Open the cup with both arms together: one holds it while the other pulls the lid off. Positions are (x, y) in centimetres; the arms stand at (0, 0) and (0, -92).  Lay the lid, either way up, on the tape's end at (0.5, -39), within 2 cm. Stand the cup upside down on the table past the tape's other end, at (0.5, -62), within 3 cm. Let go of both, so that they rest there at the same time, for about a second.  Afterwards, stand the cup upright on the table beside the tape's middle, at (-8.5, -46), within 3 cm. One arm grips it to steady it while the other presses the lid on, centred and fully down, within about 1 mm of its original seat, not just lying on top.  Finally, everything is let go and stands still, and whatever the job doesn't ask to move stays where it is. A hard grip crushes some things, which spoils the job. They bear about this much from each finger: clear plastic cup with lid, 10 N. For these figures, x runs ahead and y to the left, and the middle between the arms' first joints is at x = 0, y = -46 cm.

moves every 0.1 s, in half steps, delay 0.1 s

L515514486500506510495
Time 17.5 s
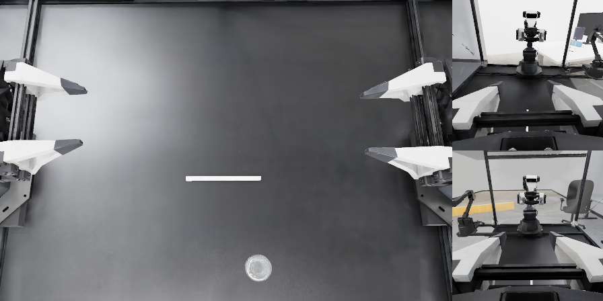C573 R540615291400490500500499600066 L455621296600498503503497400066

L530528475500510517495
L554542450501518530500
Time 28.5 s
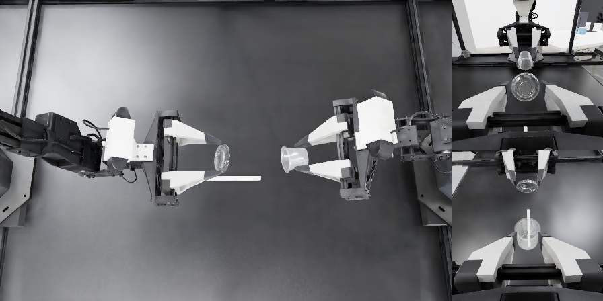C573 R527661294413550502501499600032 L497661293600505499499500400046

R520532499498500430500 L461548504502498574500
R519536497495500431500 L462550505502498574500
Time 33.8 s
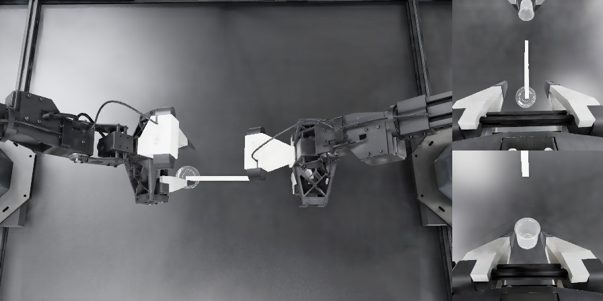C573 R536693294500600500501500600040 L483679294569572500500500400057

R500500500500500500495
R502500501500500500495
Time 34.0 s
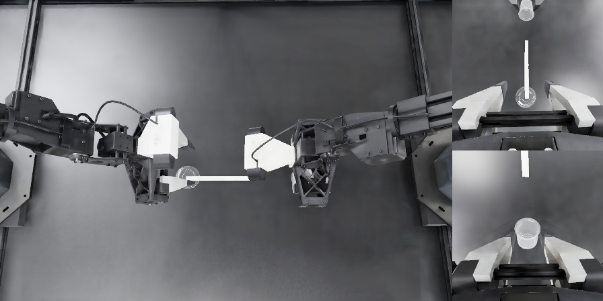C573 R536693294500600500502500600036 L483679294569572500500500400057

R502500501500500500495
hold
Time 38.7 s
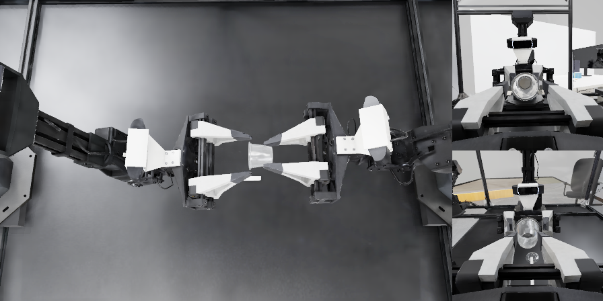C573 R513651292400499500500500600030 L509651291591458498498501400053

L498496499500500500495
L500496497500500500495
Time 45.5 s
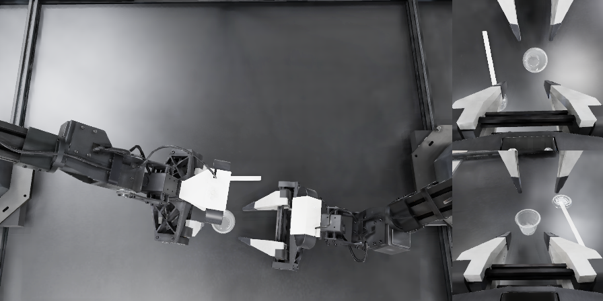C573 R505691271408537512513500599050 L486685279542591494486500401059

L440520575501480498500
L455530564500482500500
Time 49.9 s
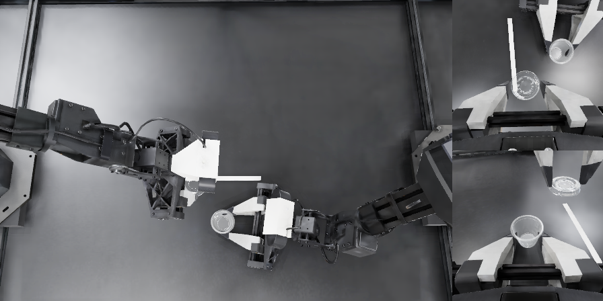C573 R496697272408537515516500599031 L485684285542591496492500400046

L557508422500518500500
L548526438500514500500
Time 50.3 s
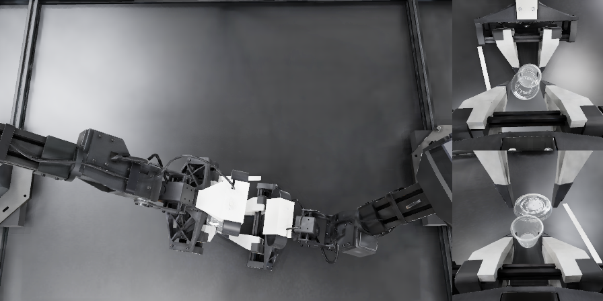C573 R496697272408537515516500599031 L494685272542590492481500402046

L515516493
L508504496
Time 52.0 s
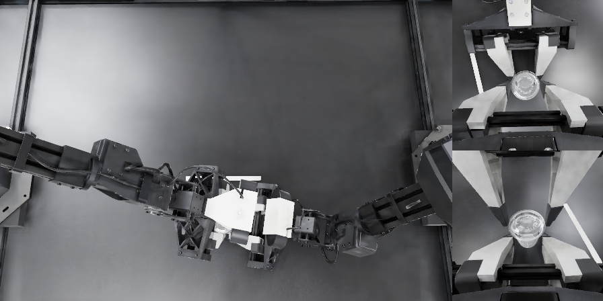C573 R496697272408536515516500599031 L497689271542590492481500402046

L495516504501500506500
L496514502
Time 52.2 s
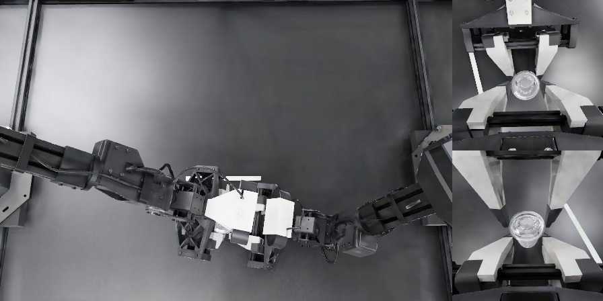C573 R496697272408536515516500599031 L496690271541591492481500402046

L494516501
L495516504
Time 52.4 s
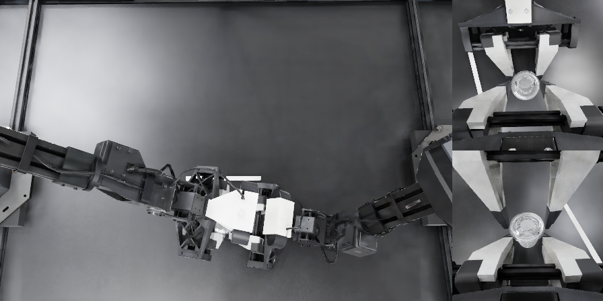C573 R496697272408536515516500599031 L496690271541591492481500402046

L493516503501500506500
L492518504501500506500
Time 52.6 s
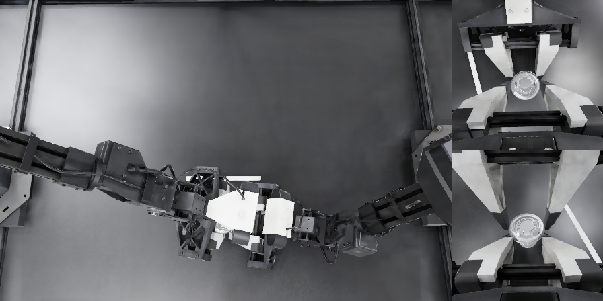C573 R496697272408536515516500599031 L496691271541591492481500402046

L492520504501500506500
L490522503501500506500
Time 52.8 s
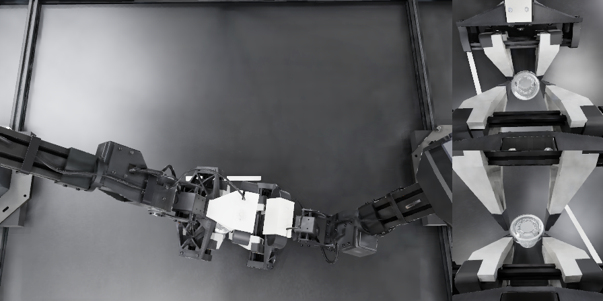C573 R496697272408536515516500599031 L496691271540591492481500402046

L490520503503502507500
L487526505501500508500
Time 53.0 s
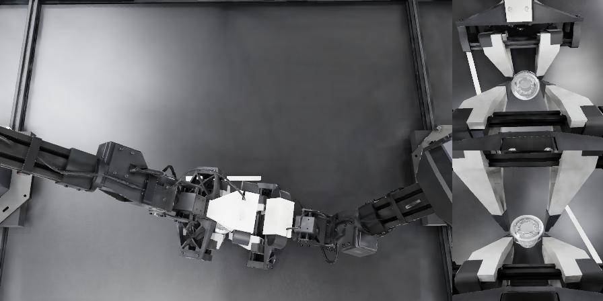C573 R496697272408537515516500599031 L496691271540591492481500402046

L500500500500500500500
L500500500
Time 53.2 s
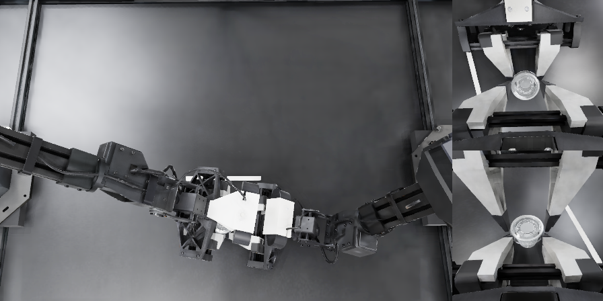C573 R496697272408537515516500599031 L496691271540591492481500402046

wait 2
R500498497500500500531 L499504502500500500520
R498498499500500500531 L499504502500500500520
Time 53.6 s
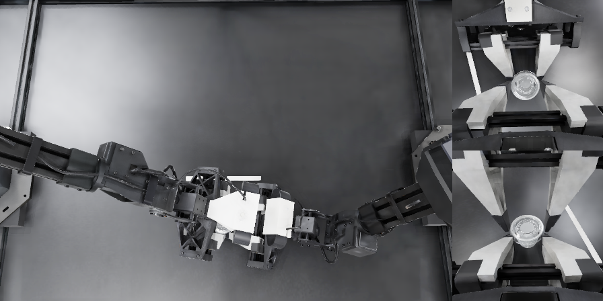C573 R496697272408537515516500599037 L497691271540591492481500402049

R498498499500500500519 L499504502500500503512
L496504502
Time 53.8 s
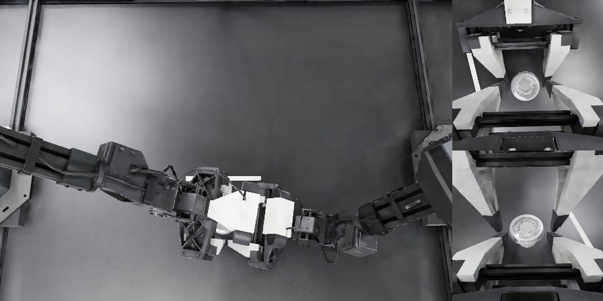C573 R496697272408537515516500599060 L497691271541591492481500402064

L497502500
L500500500
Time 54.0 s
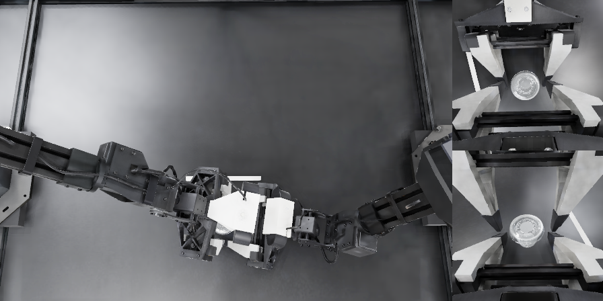C573 R496697272408537515516500599061 L496692271540591492481500402064

hold
R512490496 L494488501
R526482491500496500500 L488474504
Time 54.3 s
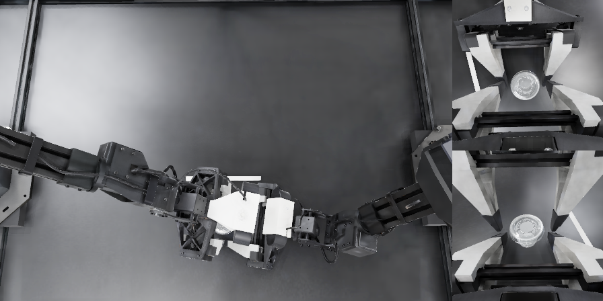C573 R496697272408537515516500599061 L496692271539592492481500402064

R550468488 L478446504
R562454485500492503500 L467424506
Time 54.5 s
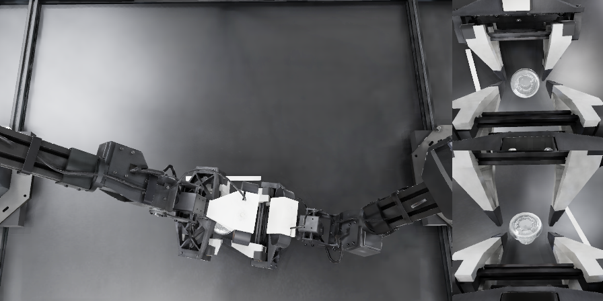C573 R499696272409538515516500599061 L495690271538592492481500402064

R568446484500492503500 L457418506
R570444488499492502500 L454420507
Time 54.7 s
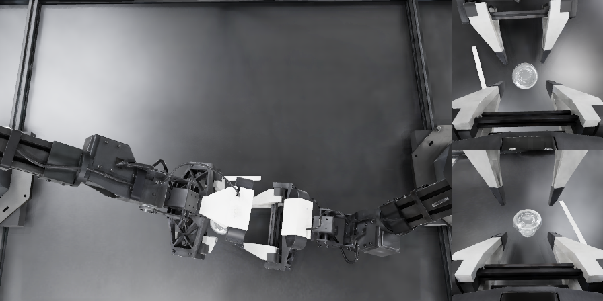C573 R504692271408537513514500599061 L493684271539592492481500402064

R557452489499494502500 L459434506
R546462493 L465448505
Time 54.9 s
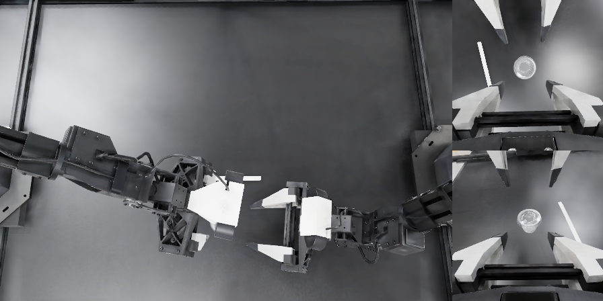C573 R510687269408537511512501599061 L489677272539592492481500402064

R527482497 L477470501
R514494500 L486484500
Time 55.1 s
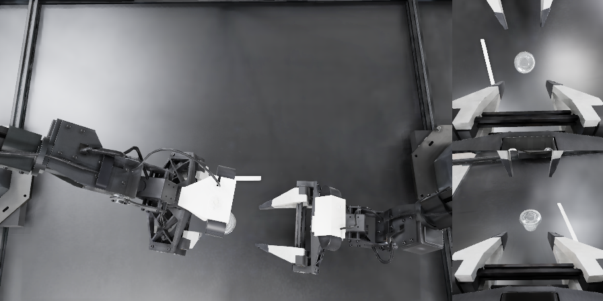C573 R513683269407536510511501599061 L487674272539592492481500402064

R508502503 L491494499
R504500501 L493496500
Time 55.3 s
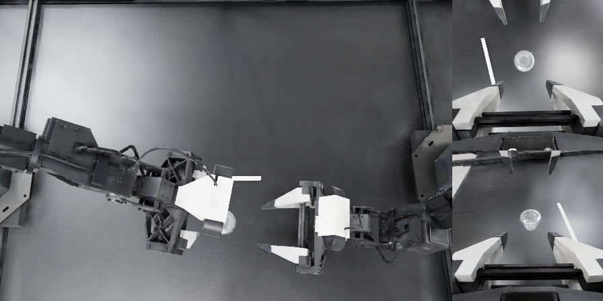C573 R514683269407536510511501599061 L487673272539592492481500402064

R504502501 L494494498
R506502499 L493496500
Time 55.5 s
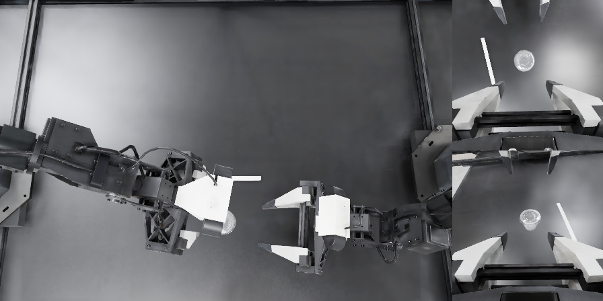C573 R514683269407536510511501599061 L486673272539592492481500402064

L496496499
hold
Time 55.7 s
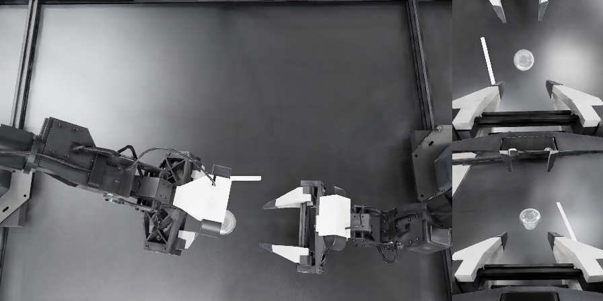C573 R514683269407537510511501599061 L486672272539592492481500402064

hold
hold
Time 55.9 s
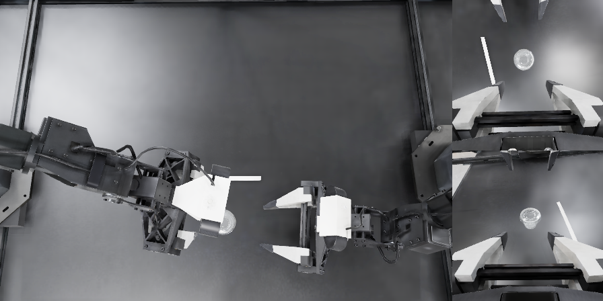C573 R514683269407537509510501599061 L486672272539592492481500402064

hold
hold
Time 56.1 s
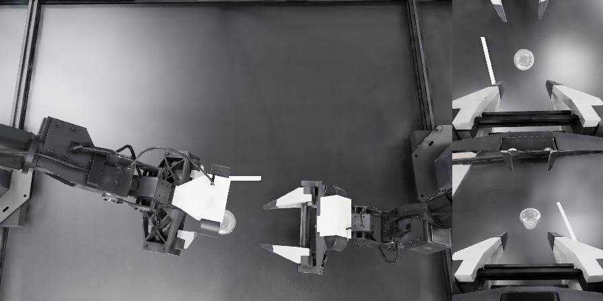C573 R514683269407537510511501599061 L486672272539592492481500402064

hold
hold
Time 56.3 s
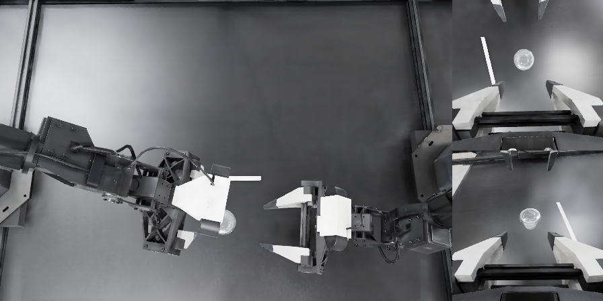C573 R514683269407536510511501599061 L486672272539592492481500402064

hold
hold
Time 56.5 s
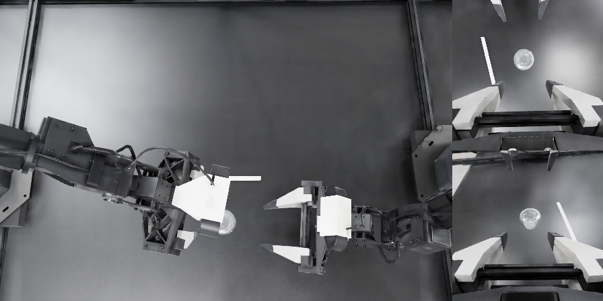C573 R514683269407536510511501599061 L486672272539592492481500402064

hold
hold
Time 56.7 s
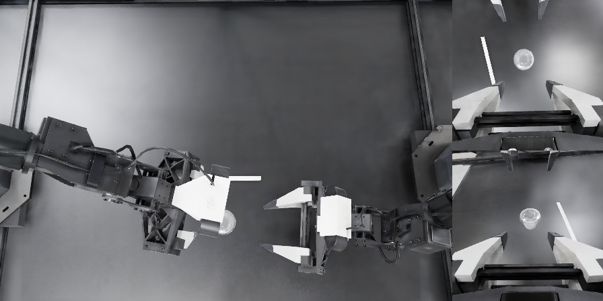C573 R514683269407536510511501599061 L486672272539592492481500402064

hold
hold
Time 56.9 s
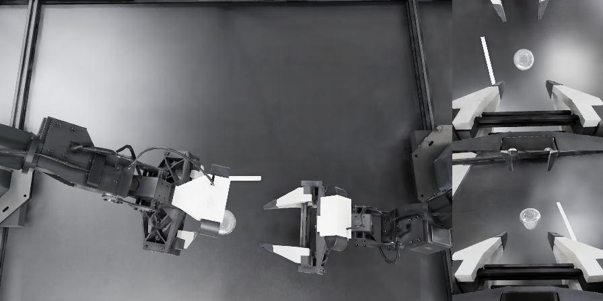C573 R514683269407536510511501599061 L486672272539592492481500402064

done
